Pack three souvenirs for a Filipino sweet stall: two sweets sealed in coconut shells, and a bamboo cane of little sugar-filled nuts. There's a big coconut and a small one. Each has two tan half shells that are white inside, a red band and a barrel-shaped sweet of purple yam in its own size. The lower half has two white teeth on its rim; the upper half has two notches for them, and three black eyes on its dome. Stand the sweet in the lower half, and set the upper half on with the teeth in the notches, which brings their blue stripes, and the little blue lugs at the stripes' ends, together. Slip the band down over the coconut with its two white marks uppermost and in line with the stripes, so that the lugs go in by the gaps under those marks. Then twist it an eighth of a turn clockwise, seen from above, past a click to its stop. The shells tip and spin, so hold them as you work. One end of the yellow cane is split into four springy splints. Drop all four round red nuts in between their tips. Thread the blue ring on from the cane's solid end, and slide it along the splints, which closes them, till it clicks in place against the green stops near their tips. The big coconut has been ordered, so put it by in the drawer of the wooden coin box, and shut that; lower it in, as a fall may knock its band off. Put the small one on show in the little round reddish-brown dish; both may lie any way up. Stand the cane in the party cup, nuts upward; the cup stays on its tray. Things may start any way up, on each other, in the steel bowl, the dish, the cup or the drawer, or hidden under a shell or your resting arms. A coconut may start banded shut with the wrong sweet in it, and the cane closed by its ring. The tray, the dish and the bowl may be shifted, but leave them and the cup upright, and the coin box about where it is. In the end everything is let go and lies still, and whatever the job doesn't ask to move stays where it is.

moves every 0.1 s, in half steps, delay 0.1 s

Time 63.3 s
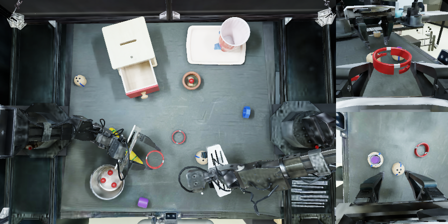C586 R529697222469595494473497596061 L489686228589514457543500590057

R478474439499456496500
R480488445499458496500
R482494449497464497500
R484494458499472499500
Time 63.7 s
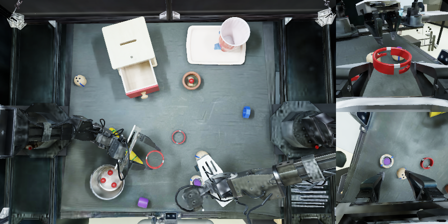C586 R527696214476596488448498586061 L489686228589514457543500590057

R489494470497484500500
R489494472499484501500
R487494474499484501500
R487496474500484500500
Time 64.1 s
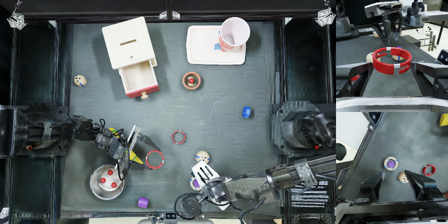C586 R526697211479597486440499580061 L489686228589514457543500590057

R487494471497484500500
R489496470499484501500
R489494472499486501500
R491492478497490503500
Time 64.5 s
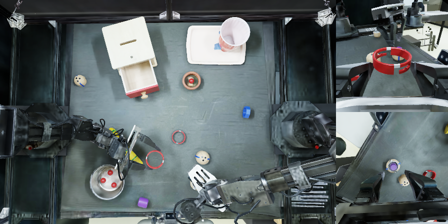C586 R525698208482597485433499574061 L489686228589514457543500590057

R492490485497494503500
R492490488
R491488490
R491488490
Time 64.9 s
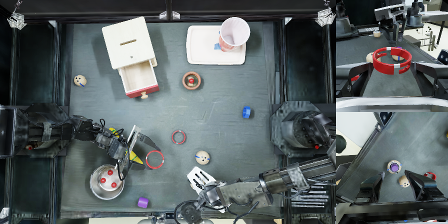C586 R525697208482597484432500573061 L489686228589514457543500590057

R493490490
R496494493
R499498496
hold
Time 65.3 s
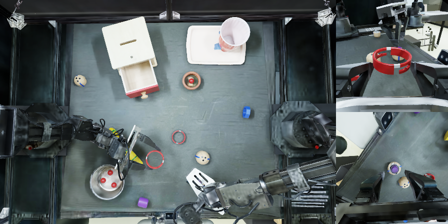C586 R524696206481597483431500572061 L489686228589514457543500590057

hold
hold
R499510501500500500485
R496520504500502500485
R494524505499502501491
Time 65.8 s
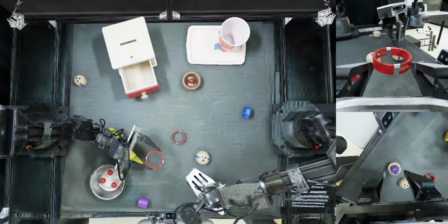C586 R523697206481597483431499572047 L489687228589514457543500590057

R498520507
R501522507
R505524509
R505526509
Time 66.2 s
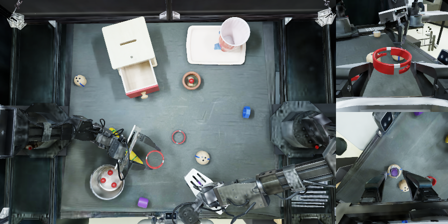C586 R522700205480596481431499572046 L489687228589514457543500590057

R505526509
R505524509
R505518509
R505514509
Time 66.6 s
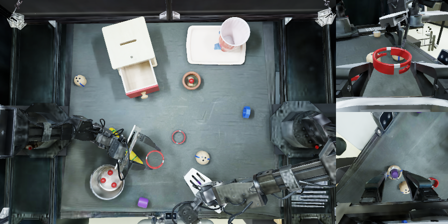C586 R522702205480596481431499572046 L489687228589514457543500590056

R507510510
R507508510
R508510512
R507508507
R504506507
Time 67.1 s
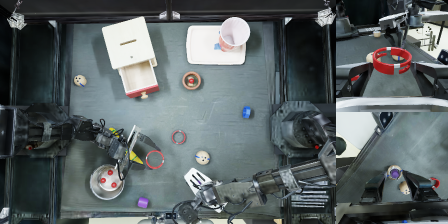C586 R523703206480596482431500572046 L489687228589514457543500590056

R503504506
R501502504
hold
hold
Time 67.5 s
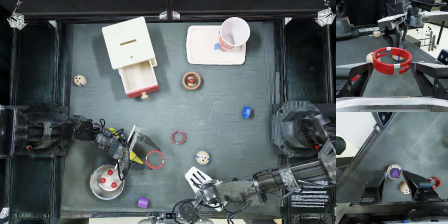C586 R523704206481596482431500573046 L489687228589514457543500590056

hold
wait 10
R499498499500500500460
R499498499500500500460
R500502500501500499461
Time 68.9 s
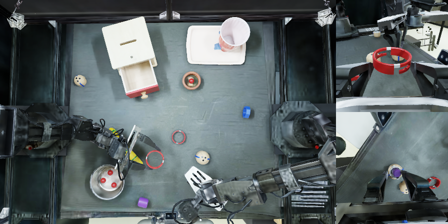C586 R523704206481596482431500573039 L489687228589514457543500590056

R500500500501500499461
R499500499500500500461
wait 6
R499498499500500500514
hold
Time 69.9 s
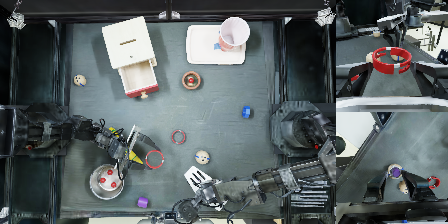C586 R523704207481597482431500573040 L489686228589514457543500590056

hold
R499498499500500500491
R499498499500500500490
R500498500500500500494
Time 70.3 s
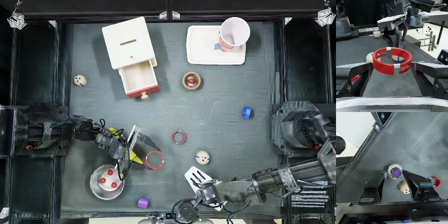C586 R523704207481597483431500573044 L489686228589514457543500590056

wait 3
R500496500
R500492500
R500494500
R499496501
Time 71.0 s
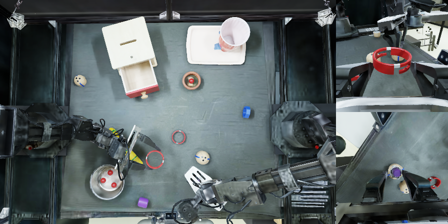C586 R523704207482597483431500573043 L489686228589514457543500590056

R500494500
R500496500
R500496500
R500494500
R500496500
R497496500
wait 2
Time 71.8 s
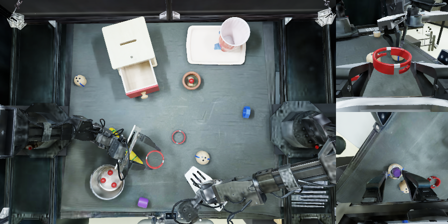C586 R523703207482597483432500573043 L489686228589514457543500590056

R500500500500500500460
R500498500501500501460
R500500500500500500460
R501500501500500500460
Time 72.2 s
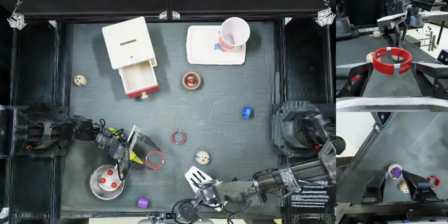C586 R523703207481597483432500573042 L489686228589514457543500590056

R501500499500500500460
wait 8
R501502501500498500514
R500502500500500500509
R501502499500500500507
hold
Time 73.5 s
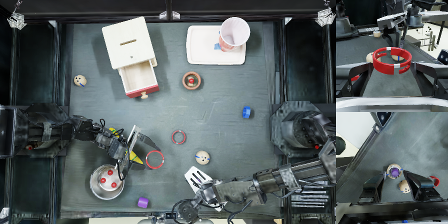C586 R523703207481597483432499573051 L489686228589514457543500590056

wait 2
R501498499
R503494500
R501488499
R501484501
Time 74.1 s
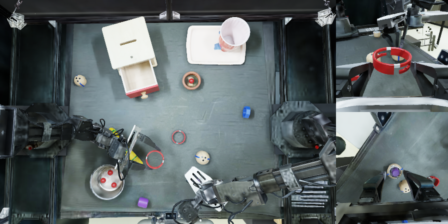C586 R523702207481597483432500573051 L489686228589514457543500590056

R499486499
R497492500
R495494497
R492492497
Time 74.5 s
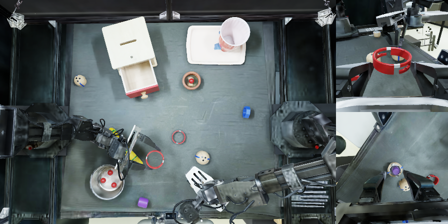C586 R524701207482597483432500573051 L489686228589514457543500590056

R495494497
R496494498
R496496498
R496496498
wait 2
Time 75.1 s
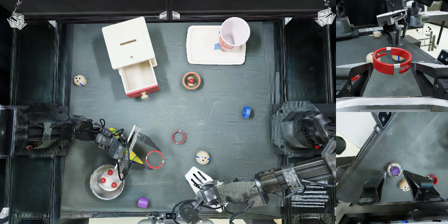C586 R523701207481597483432500573051 L489686228589514457543500590056

hold
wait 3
R500502506500500500485
R499506511500502500485
R499506511500500500492
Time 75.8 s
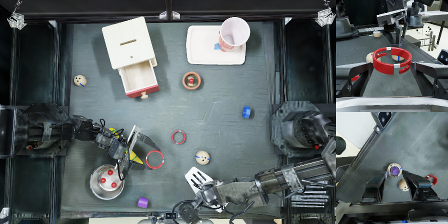C586 R523701207481597483432499573037 L489686228589514457543500590056

R501508510
R502512511
R504516510
R505520512
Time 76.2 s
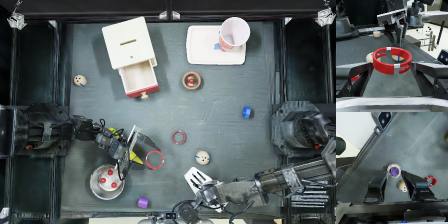C586 R522700207480596482431499573037 L489686228589514457543500590056

R506518513
R506518513
R508518512
R507516510
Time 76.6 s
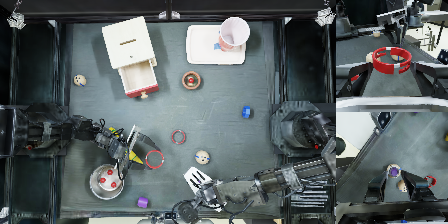C586 R522701207479596482431499573037 L489686228589514457543500590056

R507516510
R506516513
R505514509
R504512507
R503506503
hold
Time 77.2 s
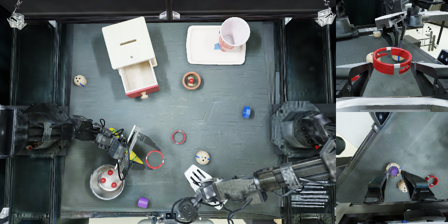C586 R523703208481597483432499573037 L489686228589514457543500590056

hold
hold
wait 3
R500500500500500500463
R500500500500500500463
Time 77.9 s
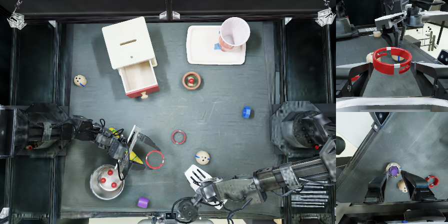C586 R523703208481597483432500573023 L489686228589514457543500590056

R499500501501500499477
R500500500500500500478
R500500500500500500478
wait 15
R500476500
R500452500
R507428499
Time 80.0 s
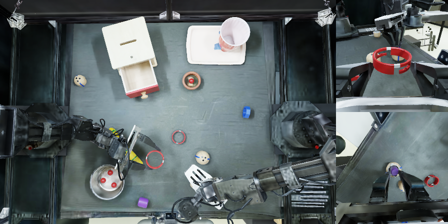C586 R524702209484597484431500573023 L489686228589514457543500590056

R511412498497498505490
R533420498497496505490
R551430497497494505490
R567440497498492504490
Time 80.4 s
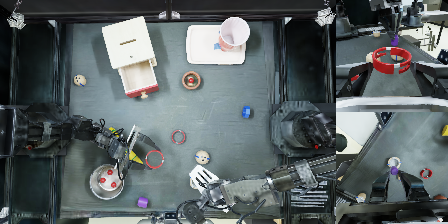C586 R529690210483597483431500572023 L489686228589514457543500590056

R554462495500492503490
R557474498497492503490
R569482502499492501490
R582482502499490501490
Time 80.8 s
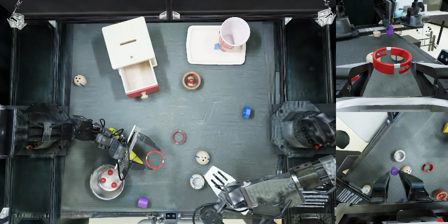C586 R539685211483597483428500569023 L489686228589514457543500590056

R560486498499492501490
R561492499499492501490
R571498501499492501490
R582498502499490501490
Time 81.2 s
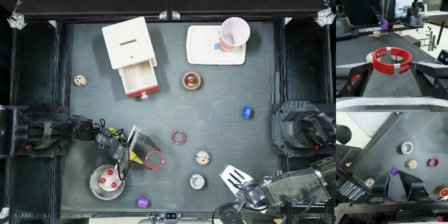C586 R551683212484597482425500566023 L489686228589514457543500590056

R561498499499492501490
R561498502499492501490
R572502503500492500490
R585502502500490500490
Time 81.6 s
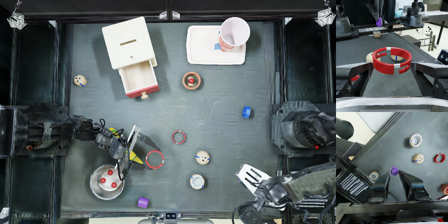C586 R563683212484597480422499562023 L489686228589514457543500590056

R562502501500492500490
R562508503500492500490
R569514505499494499490
R579518504499490499490
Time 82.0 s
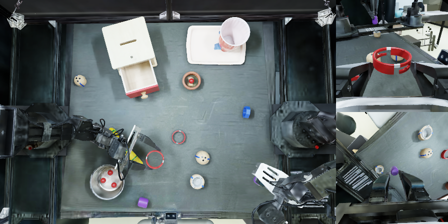C586 R574683213484597479419499559023 L489686228589514457543500590056

R561516502500492497490
R548518503501494499490
R541522501501494499490
R538522501501494499490
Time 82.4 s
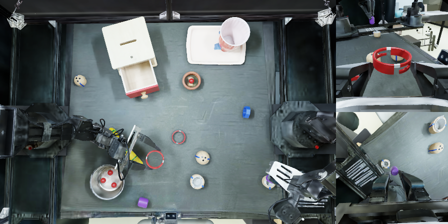C586 R584686214485597479417500556023 L489686228589514457543500590056

R533520500
R525518501
R521514500500496500490
R519512497
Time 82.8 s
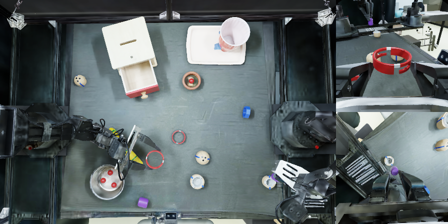C586 R588688215486597478416500555023 L489686228589514457543500590056

R518512500
R518512500
R518514500501496499490
R511510498
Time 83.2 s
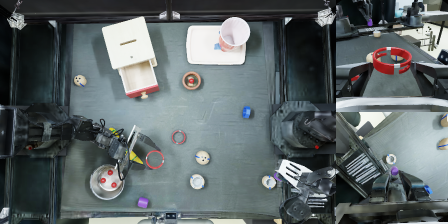C586 R591690215486597478416500554023 L489686228589514457543500590056

R507506499
R503504497
R501506499
R501506499
R501504499
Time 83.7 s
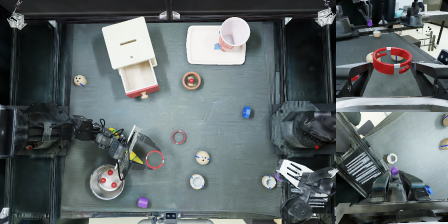C586 R592690215486596478416500553023 L489686228589514457543500590056

R503504497
R503504500
hold
hold
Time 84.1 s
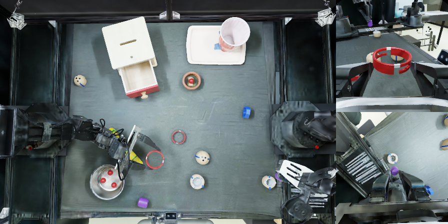C586 R592690215486597478415500553023 L489686228589514457543500590056

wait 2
R487504474
R479504452
R479500452
R482496465
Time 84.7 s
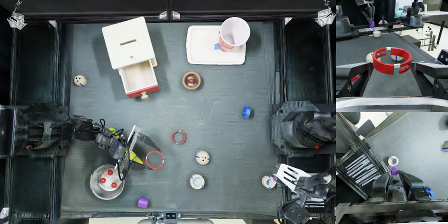C586 R590693210488597480415500553023 L489686228589514457543500590056

R486492475
R490500482496500504490
R491510487496500504490
R493518490
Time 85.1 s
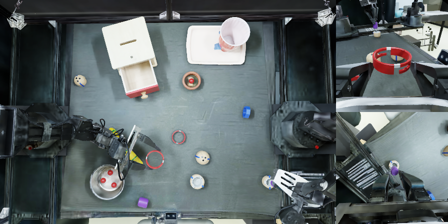C586 R589693207486597478415500553023 L489686228589514457543500590056

R499526499
R497522500
R500514500
R499512501
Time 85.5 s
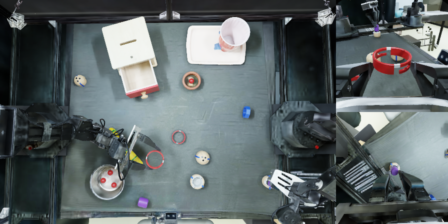C586 R588697207486597478415500553023 L489686228589514457543500590056

R499512501
R500514500
R499516501
R499514501
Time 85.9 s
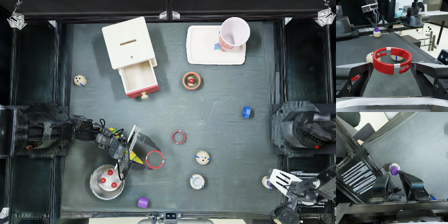C586 R588700207486597478415500553023 L489686228589514457543500590056

R500508503
hold
hold
hold
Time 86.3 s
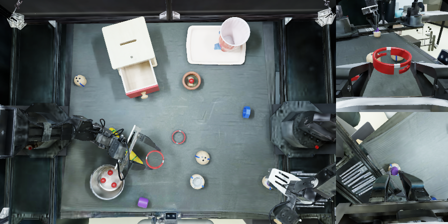C586 R589701207486597478415500553023 L489686228589514457543500590056

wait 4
R499498499500500500531
R500498500500500500531
R500498500500500500525
R499498499499500501506
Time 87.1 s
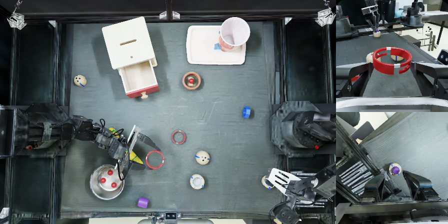C586 R589701207486597478415500553052 L489686228589514457543500590056

hold
hold
hold
R500486500
R501472501
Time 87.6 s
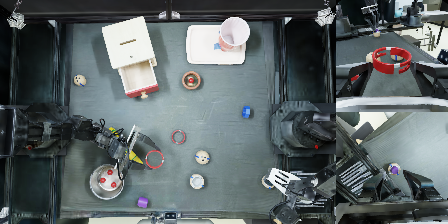C586 R589701207486597478415500553053 L489686228589514457543500590056

R492466509505488503500
R484464515508476506500
R475470520509468510500
R469472522509466513500
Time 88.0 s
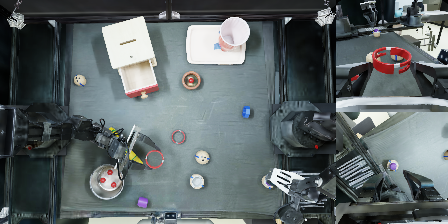C586 R588696210486597481409495541053 L489686228589514457543500590056

R459478518509462513500
R450480513511462512500
R437484505511464512500
R428486497511464512500
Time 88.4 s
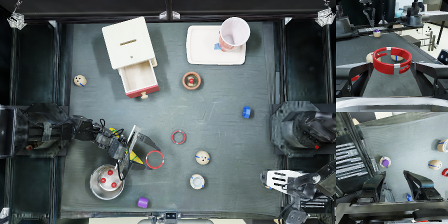C586 R580693213484597484402486515053 L489686228589514457543500590056

R420488491511466512500
R413490487511466512500
R434492486507478510500
R434492486505478509500
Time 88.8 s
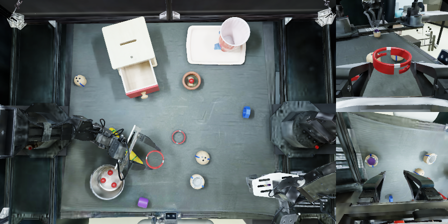C586 R568693212481597487402480493053 L489686228589514457543500590056

R424490484508472509500
R436490488507480507500
R431490486505478509500
R422490484508470512500
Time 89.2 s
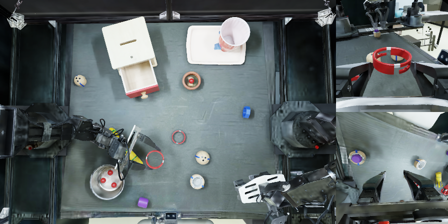C586 R558693210480597489406477475053 L489686228589514457543500590056

R434490489505478509500
R433490488505478509500
R423490486507472510500
R436490488505478509500
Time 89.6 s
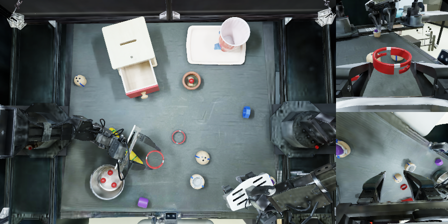C586 R546693208477597490413475457053 L489686228589514457543500590056

R431488489507478510500
R423488486508472512500
R435490491505478509500
R431486489504478510500
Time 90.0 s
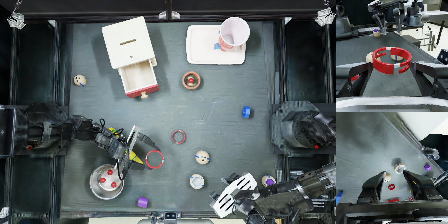C586 R536693206475596491423474442053 L489686228589514457543500590056

R421486487508472512500
R435488491505480509500
R431490489504480510500
R423490486505474512500
